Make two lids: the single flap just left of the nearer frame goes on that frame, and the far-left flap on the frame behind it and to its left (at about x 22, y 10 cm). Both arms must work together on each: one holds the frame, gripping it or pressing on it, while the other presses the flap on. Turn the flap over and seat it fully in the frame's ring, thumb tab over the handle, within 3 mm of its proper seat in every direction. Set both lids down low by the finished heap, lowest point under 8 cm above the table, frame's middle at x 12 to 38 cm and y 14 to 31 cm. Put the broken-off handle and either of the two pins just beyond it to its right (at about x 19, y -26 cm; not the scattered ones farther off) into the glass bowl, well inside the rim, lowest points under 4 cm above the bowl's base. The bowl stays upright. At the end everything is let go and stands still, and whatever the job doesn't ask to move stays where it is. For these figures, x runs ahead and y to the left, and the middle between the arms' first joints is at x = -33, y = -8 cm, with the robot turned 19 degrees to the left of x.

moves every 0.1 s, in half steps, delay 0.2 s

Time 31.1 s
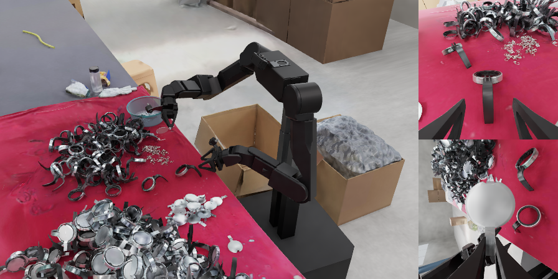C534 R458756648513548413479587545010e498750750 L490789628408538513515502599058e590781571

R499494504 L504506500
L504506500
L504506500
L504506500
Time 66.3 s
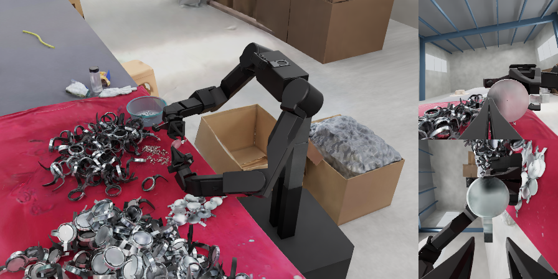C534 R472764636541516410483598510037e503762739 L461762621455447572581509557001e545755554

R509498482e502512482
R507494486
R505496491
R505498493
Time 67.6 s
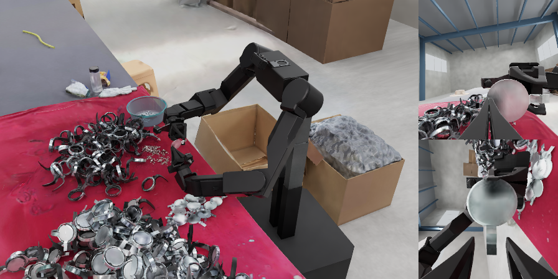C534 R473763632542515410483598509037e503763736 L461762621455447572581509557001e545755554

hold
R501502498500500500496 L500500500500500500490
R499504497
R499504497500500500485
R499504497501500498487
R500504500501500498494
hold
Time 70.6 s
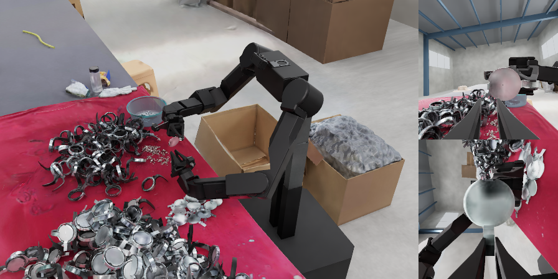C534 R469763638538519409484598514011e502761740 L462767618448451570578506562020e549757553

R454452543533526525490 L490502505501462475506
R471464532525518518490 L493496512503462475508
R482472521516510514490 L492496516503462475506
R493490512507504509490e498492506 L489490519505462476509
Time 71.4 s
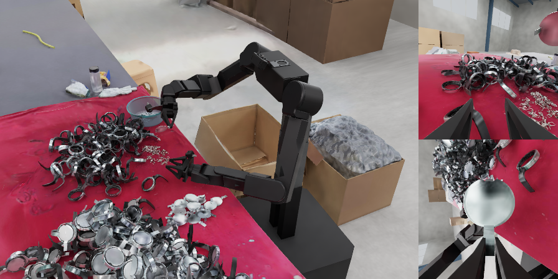C534 R458755648513547413478587544011e497749750 L456779615404491525526489596040e565771561

R499500504 L488502526505462476500
L494510523503462475505
L497518526501462473500
L497526526500464470500
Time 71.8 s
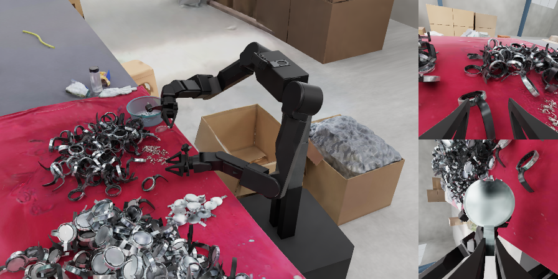C534 R458755648512548413478587544011e497749750 L453782614401512493492489599048e562777575

L493530525500464470500
L487522517498468476500
L481510517496472482500
L485504512496482488505
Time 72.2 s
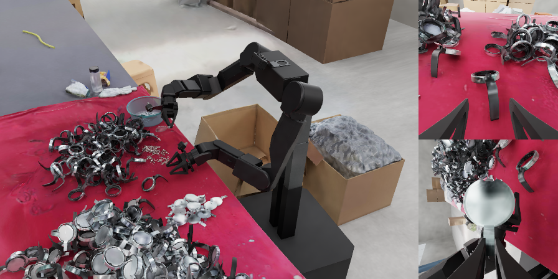C534 R458755648512548413477587545011e497749750 L456790616412534465462494592050e554779588

L484502513498492493505
L489494507
L488488509
L487482512
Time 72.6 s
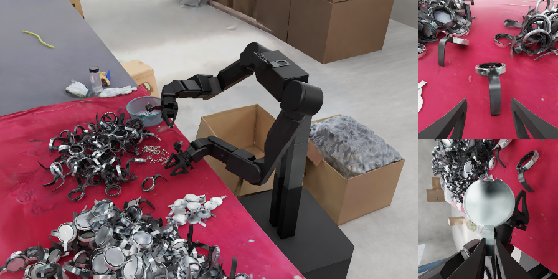C534 R458755648512548413477587545011e497749750 L455793616421542455450500587054e547777594

L487482512
L487482512
L487482512
L487482512
L490486509
L497496503
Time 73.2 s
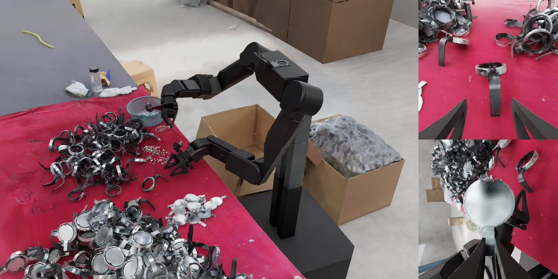C534 R458755648512548413477586545011e497749750 L454792616421541455450500587054e547777595

hold
hold
L496504499
L491510497
L483522489
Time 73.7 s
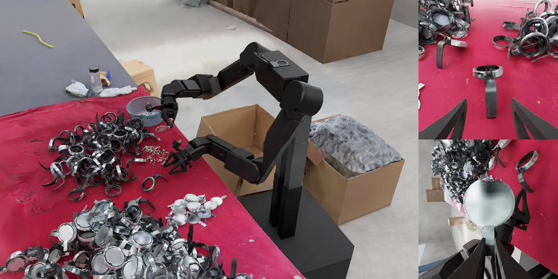C534 R458755648512548413477586545011e497749750 L453791617421540455450500587054e546776596

L476530483
L473534475
L471536474
L474526478
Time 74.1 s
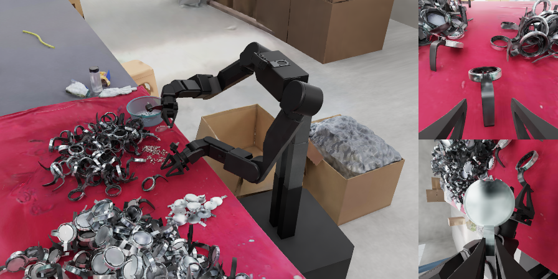C534 R458755648512548413477586545011e497749750 L450795616419539456452500588054e545776597

L479516477e481486495
L485510484e480488491
L487498484
L499504485498498499495
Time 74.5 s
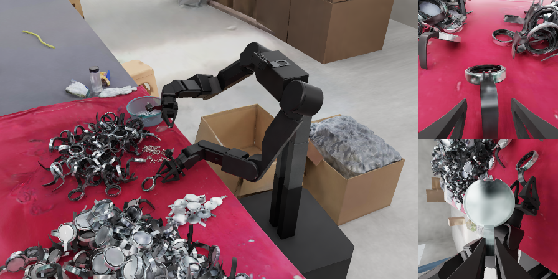C534 R458755648512548413477586545011e497749750 L445800613421541455451499587054e544775598

L506508483498498499495
L509506482498498499489
L511506483501500498492
L511506481500500500487e503498474
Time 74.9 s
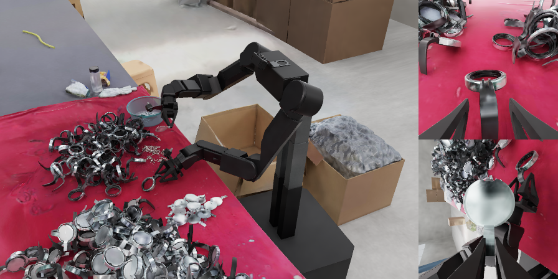C534 R458755648512548413477586545011e497749750 L444799612420540455450499587047e542774597

L510504478498498499491e501496473
L502496482496500500487
L497488486499500504492
L499494487
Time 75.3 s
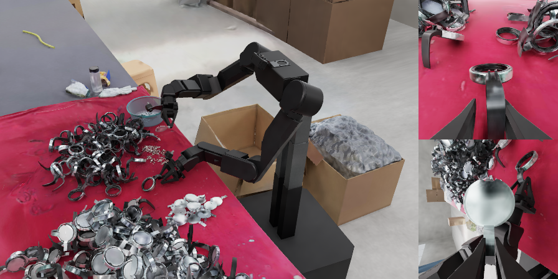C534 R458755648512548413477586545011e497749750 L446802611421542454450500586030e542774595

L500498487
L503498486
L503498486
L503498486500500500476
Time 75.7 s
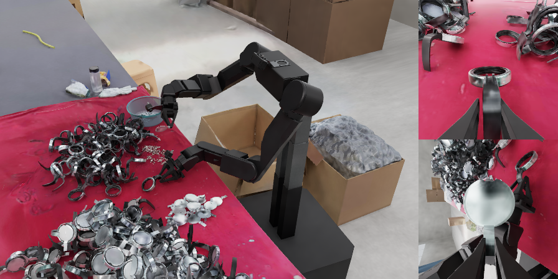C534 R458755648512548413477586545011e497749750 L445801611421541454450500587024e542774595

L503500486500500500476
L501500485497500501484
L501500485497498501484
L503502486498498499484
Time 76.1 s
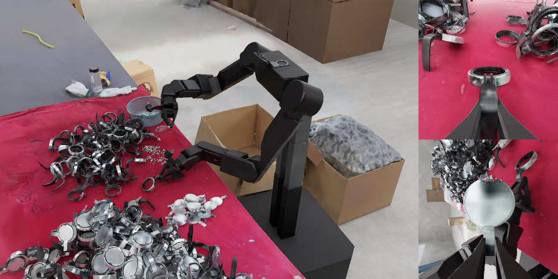C534 R458755648512548413477586545011e497749750 L445801611421541455450500587016e542774595

L502500488
L500498487
L500498487
L500498487
L500498487
L500498487
L500498487
L500500487
L500500487
L500500487
L502498488
L502498488
L502500490
L500500494
L500500494
L500500494
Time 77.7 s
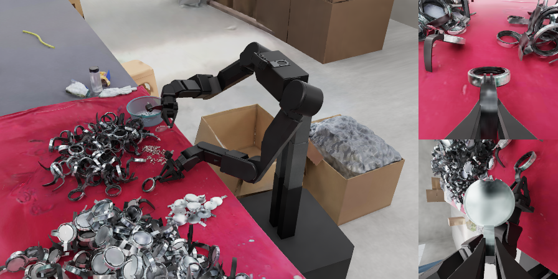C534 R458755648512548413477586545011e497749750 L445801610421541454450500587016e542774594

L500500494
L500500494
L500500494
L501500496
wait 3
L504494500497502501490
R501502498 L507488498493504502490
R500504496 L513476499480508503490
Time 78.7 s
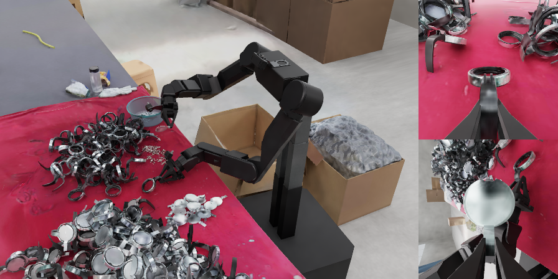C534 R458755648512548413477586545011e497749750 L445801609421540454450501586016e542774593

R500506494 L518466502471512504490
R500508489 L523454508462516505490
R499510487 L526448510455518507490
R500512483 L524454517452522508490
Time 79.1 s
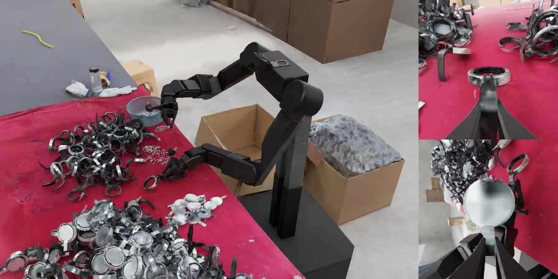C534 R458756648512548413477586545011e497749750 L449796608418531452454515587016e542772588

R501514479 L522460521450522507490
R501514481 L523466523449520505490
R498516482 L521466525449520505490
R497516484 L520468522451520505490e505488468
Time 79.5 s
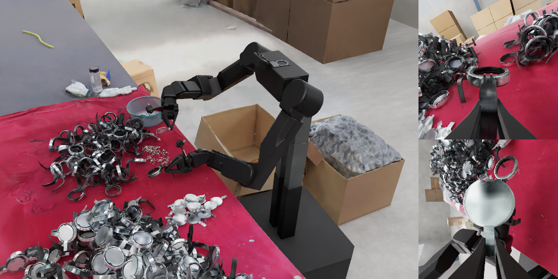C534 R458757646512549413476586545011e497750748 L454786611411509455464544582016e539767579

R498516482 L520470520452518504490e515494465
R499518478 L524476515456514503490
R499522474498502495490 L524474517456516505490
R502526465 L519474518461516503490
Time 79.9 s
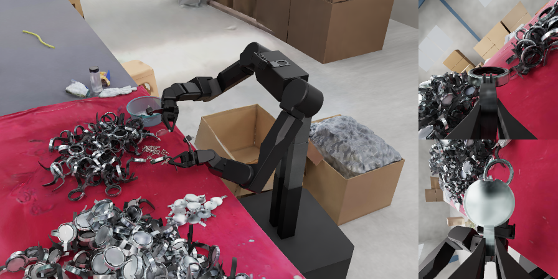C534 R458758644512549413476586545011e497751747 L458778616406490468471571564016e538763572

R506532460 L512472513469512503490
R510532457 L510478512479510505490
R511532459 L507490509489506502490
R507526469 L506496507494504500490
